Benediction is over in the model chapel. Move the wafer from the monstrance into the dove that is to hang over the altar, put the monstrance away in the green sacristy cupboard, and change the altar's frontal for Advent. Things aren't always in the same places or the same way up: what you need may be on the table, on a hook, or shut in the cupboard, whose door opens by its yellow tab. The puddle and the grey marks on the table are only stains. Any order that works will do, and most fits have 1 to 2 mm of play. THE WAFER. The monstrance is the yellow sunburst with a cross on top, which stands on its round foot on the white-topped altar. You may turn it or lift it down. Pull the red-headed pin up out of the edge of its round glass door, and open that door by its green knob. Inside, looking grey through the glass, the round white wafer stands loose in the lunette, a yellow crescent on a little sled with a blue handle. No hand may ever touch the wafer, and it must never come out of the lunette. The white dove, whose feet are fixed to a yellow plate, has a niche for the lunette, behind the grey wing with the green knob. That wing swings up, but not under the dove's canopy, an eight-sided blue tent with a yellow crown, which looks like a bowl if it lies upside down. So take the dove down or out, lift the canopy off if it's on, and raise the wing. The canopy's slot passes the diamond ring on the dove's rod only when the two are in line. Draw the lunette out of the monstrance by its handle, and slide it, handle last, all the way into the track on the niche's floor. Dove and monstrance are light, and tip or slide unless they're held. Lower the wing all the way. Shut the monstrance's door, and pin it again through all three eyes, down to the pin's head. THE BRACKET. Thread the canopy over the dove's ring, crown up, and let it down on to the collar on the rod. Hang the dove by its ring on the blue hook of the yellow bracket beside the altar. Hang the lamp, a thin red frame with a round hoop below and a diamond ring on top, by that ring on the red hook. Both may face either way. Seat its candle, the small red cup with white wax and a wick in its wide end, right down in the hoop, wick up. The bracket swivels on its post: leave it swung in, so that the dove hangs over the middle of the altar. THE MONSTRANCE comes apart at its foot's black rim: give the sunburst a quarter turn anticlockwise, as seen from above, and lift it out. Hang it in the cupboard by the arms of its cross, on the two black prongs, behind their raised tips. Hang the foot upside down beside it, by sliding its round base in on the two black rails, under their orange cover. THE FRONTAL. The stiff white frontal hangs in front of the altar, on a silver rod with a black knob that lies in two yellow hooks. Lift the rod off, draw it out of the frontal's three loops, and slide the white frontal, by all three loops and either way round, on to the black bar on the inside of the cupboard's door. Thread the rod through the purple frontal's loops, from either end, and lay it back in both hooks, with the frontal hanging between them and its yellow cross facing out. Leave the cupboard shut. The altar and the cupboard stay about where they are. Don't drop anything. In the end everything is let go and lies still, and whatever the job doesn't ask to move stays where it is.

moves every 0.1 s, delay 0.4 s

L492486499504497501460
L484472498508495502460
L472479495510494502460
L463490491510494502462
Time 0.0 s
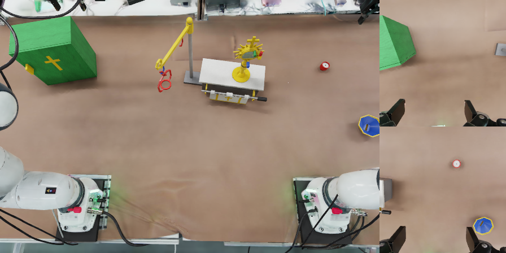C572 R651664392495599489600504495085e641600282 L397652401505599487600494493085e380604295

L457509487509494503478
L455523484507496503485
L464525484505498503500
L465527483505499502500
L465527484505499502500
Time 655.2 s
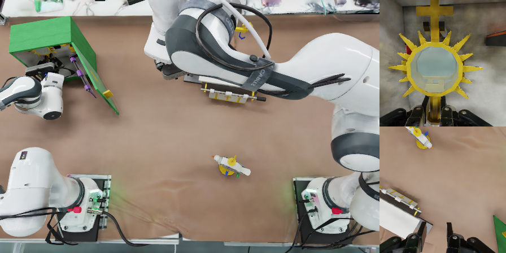C572 R490653340501600501406501466030e590620290 L318738423470507595595502530016e295671269

L501503499
L501503499
L501502499
L500502499
hold
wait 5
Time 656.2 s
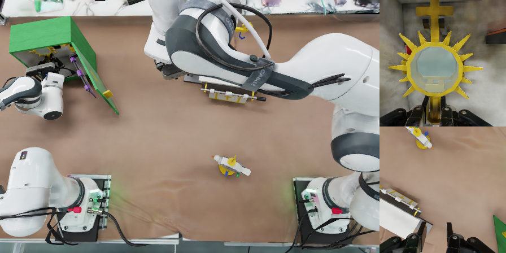C572 R490653340501600501406501466030e590620290 L318739424470508595596501530016e295672269

hold
hold
hold
L501498500
L501498500
L501498502
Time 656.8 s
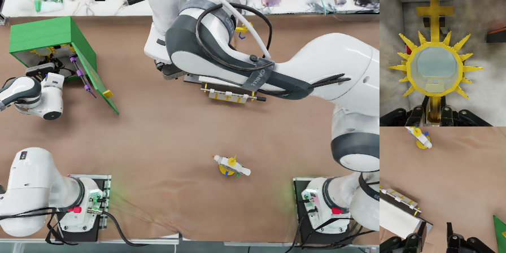C572 R490653340501600501406501466030e590620290 L318739423471508595596501529016e295672269

L500498504
L500498506
L499499507
L499502507
L499505507
L500508507
L500509506
L500508506
L500507505
L500506504
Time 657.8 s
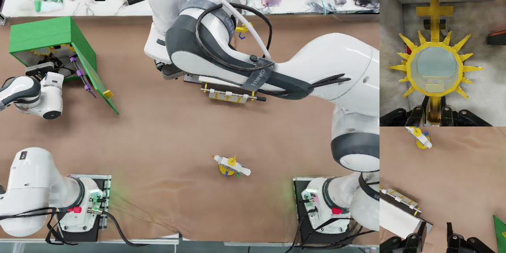C572 R490653340501600501406501466030e590620290 L317738424471508595596501529016e295673269

L500506504
L500505503
L500504503
L500503503
L501502503
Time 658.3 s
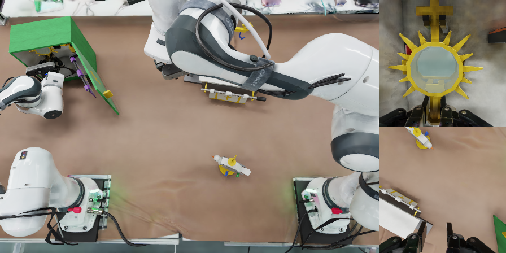C572 R490653340501600501406501466030e590620290 L317739425470508595595500530016e295674269

L501502502
L501502502
L501502502
L501502502
L501502502
L501502502
L501501502
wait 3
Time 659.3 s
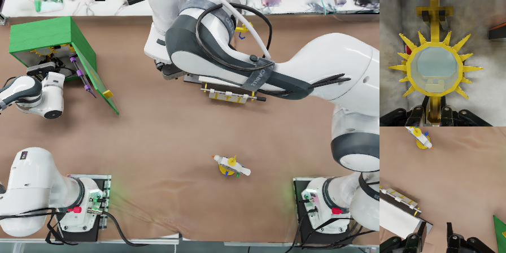C572 R490653340501600501406501466030e590620290 L317740425470509595595501530016e295674270

hold
hold
hold
L500499499500500500514
L500499499500500500511
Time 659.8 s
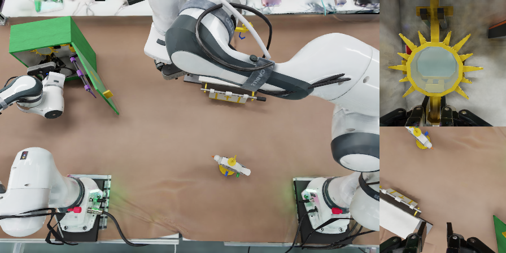C572 R490653340501600501406501466030e590620290 L317741426471508595596501529016e295674271

L500499499500500500511
hold
hold
L498499499
L498499499
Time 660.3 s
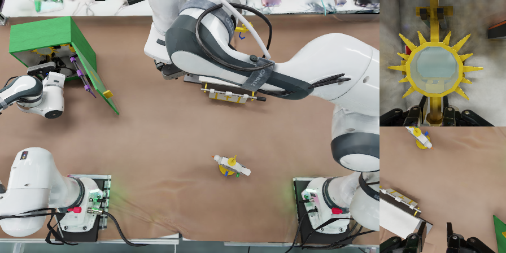C572 R490653340501600501406501466030e590620290 L318741426471508595596501529025e295674271

L498499499
L498499499
L498499499
L498500499
L500499495
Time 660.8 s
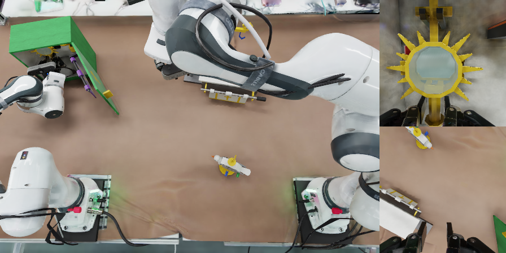C572 R490653340501600501406501466030e590620290 L318741426471508595596500529027e295674271

L501499492
L503499486
L506498481
L509496470
L512495462
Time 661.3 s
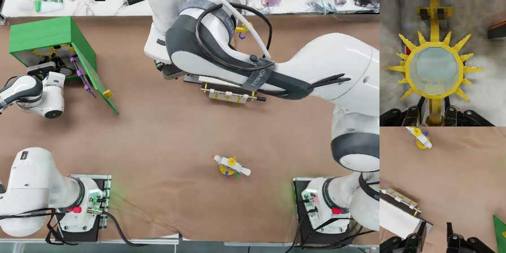C572 R490653340501600501406501466030e590620290 L317741426471508595596501529027e295674271

L513494456
L513493453
L514492452
L514491453
L514490456
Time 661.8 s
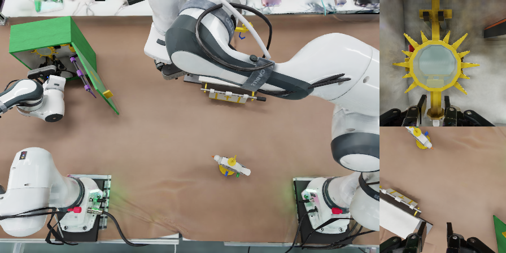C572 R490653340501600501406501466030e590620290 L319741422471508595596501529027e295673268

L514490461
L512490467e502496469
L510491477e502499476
L508491481
L507492483
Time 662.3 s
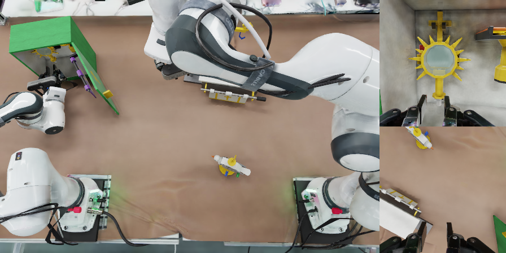C572 R490653340501600501406501466030e590620290 L323741406471508595596499529027e294671256

L507492484
L507492484
L507492484
L506491484
L506491484
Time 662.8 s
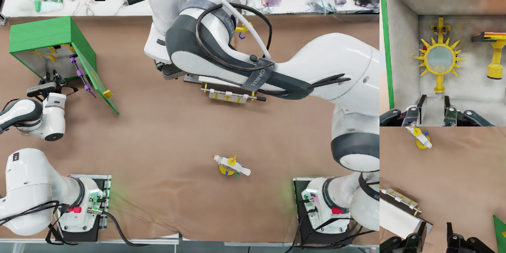C572 R490653340501600501406501466030e590620290 L325740399471509595596498529027e295670249

L505491487e502501484
L504492490500500503500e502502487
L504492493
L504492494
L505493495
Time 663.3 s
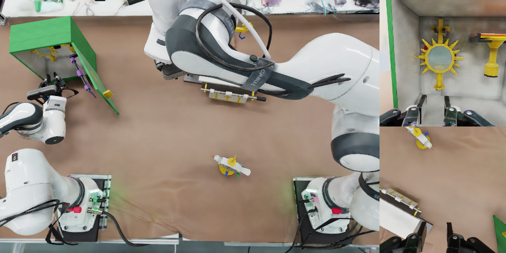C572 R490653340501600501406501466030e590620290 L326740396471509595596498529027e295670246

L505493495
L505493495
L505493495
L505493495
L504493496
L502494497
L500494500
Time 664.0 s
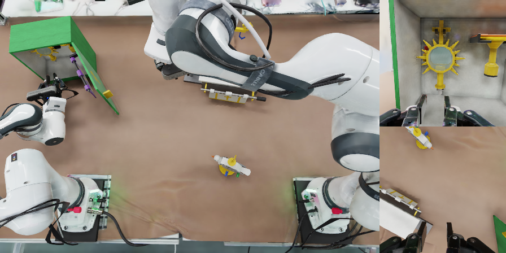C572 R490653340501600501406501466030e590620290 L326740395471509595596499529027e295670244

L499495502
L499495503
L500495503
L500496503
L500496503
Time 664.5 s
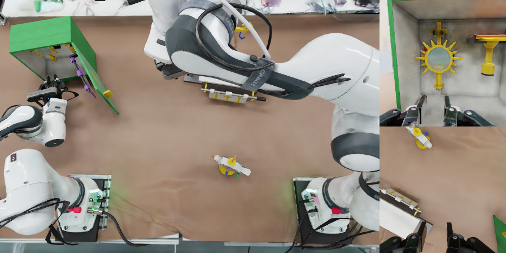C572 R490653340501600501406501466030e590620290 L327739393471509595596501529027e296670243

L500497502
L500498502
L500498502
L500498502
L500498502
L500498502
L500498502
L500498502
L499499501
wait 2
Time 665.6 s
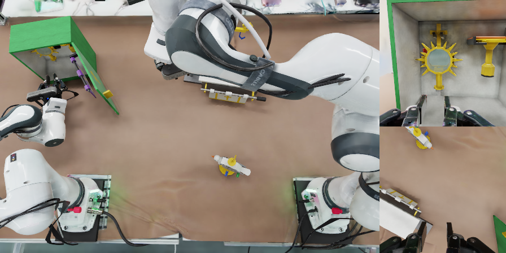C572 R490653340501600501406501466030e590620290 L327738393471508595596501529027e296670243

hold
R514498506502503499524
R528496512504506498524
R536494516505508498522
R544493519506510497509
R547492519507510497500
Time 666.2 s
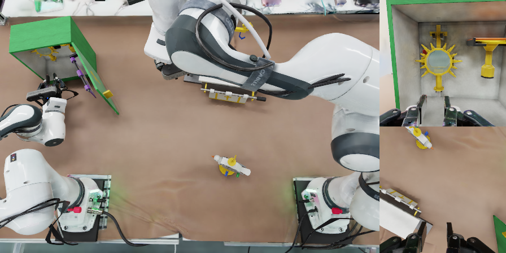C572 R490653340501600501406501466031e591619290 L327738393472508596596501528027e296670243

R547494518507511497500
R547495519508511497500
R548496519508511497500
R548495520508511496500
R548495521509511496500
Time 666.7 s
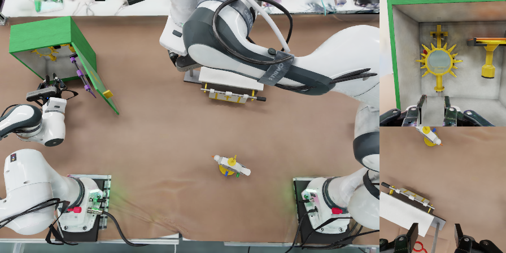C572 R502651347504600505403506475055e600612287 L327738393471508595596501529027e296670243

R547494522509511496500
R546493524510511496500
R547492524510511496500
R546492524510511496500
R546492524510510496500
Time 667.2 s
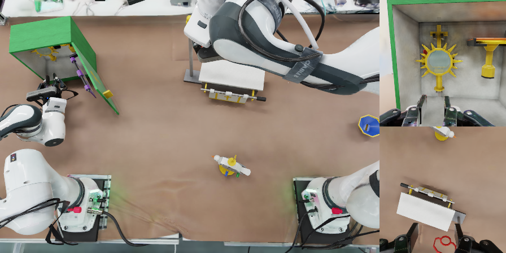C572 R519649353509599510401511488055e610605282 L327737393471508595596501529027e296670243

R546492524510510496500
R546492525510510496500
R545492524510510496500
R544494524511510496500
R544496524511511496500
